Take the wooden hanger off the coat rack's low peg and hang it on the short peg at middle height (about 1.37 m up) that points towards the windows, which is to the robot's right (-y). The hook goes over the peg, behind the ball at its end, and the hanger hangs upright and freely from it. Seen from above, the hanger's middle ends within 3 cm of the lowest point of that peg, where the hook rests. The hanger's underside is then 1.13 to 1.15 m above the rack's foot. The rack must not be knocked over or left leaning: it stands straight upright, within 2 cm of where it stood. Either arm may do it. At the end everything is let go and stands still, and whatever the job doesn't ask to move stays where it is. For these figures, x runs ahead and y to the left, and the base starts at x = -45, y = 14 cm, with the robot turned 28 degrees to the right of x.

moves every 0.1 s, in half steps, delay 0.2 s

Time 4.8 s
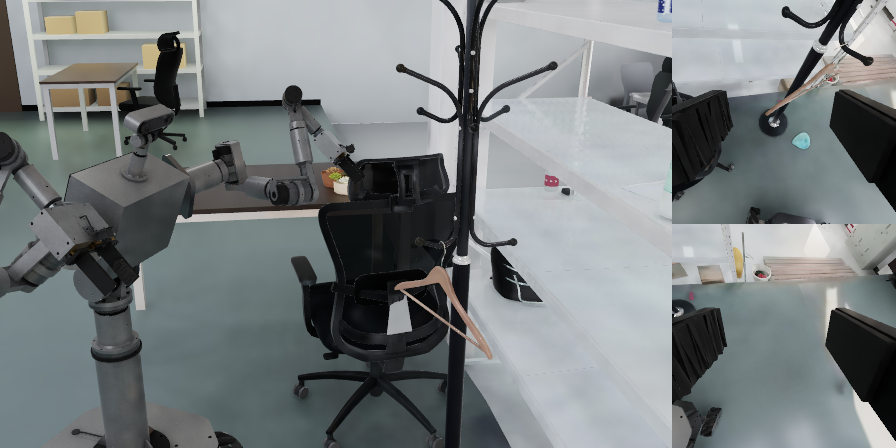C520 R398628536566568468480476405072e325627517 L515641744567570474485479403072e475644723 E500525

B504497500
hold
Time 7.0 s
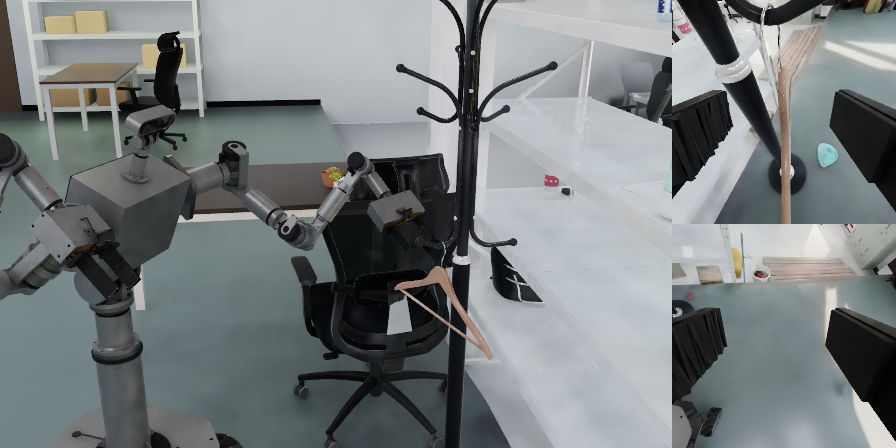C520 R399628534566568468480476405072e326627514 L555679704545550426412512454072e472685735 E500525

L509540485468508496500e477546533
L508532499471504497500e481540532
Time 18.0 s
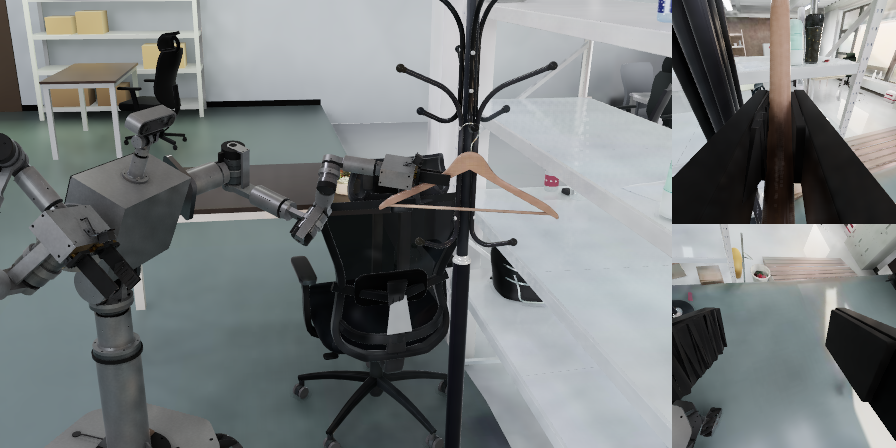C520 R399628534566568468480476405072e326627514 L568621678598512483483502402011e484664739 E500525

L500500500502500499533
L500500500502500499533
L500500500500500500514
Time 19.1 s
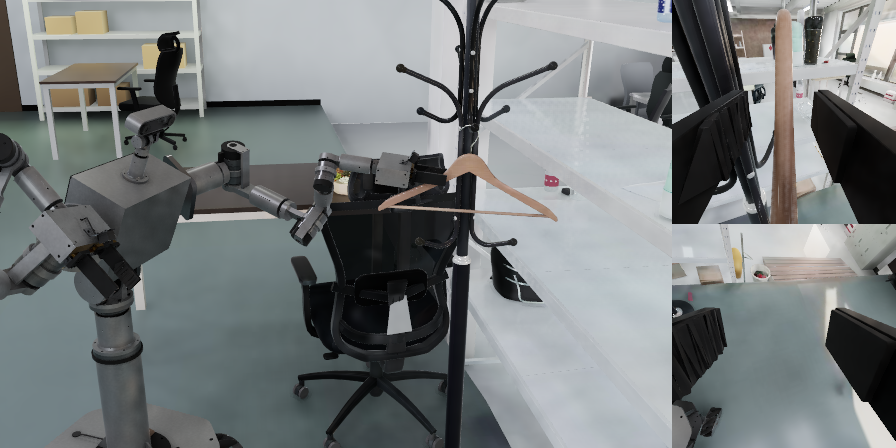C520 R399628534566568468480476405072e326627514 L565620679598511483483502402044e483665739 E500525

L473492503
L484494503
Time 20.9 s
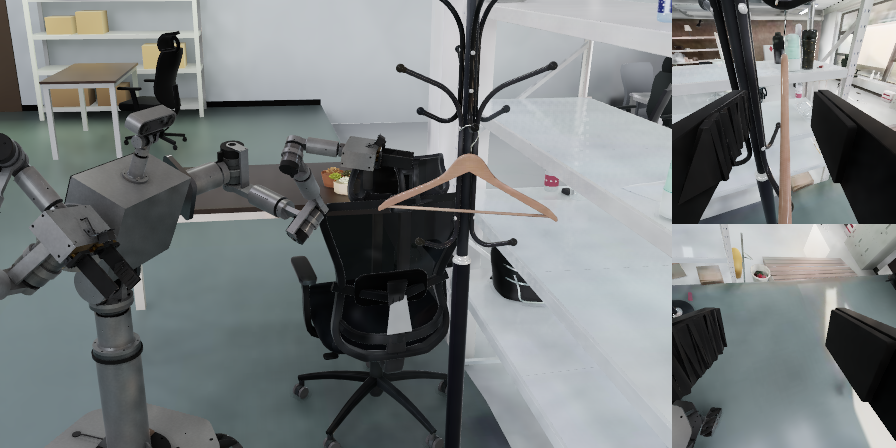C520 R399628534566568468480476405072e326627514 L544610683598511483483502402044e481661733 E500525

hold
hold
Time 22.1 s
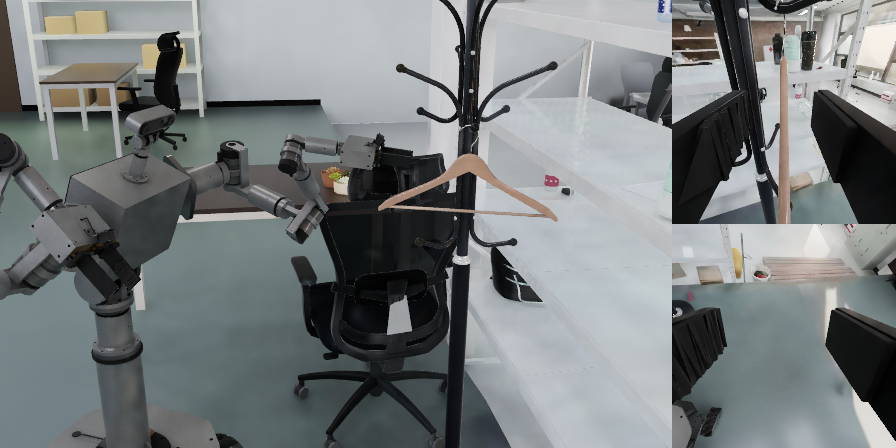C520 R399628534566568468480476405072e326627514 L543609682598511483482502402044e481660733 E500525

done
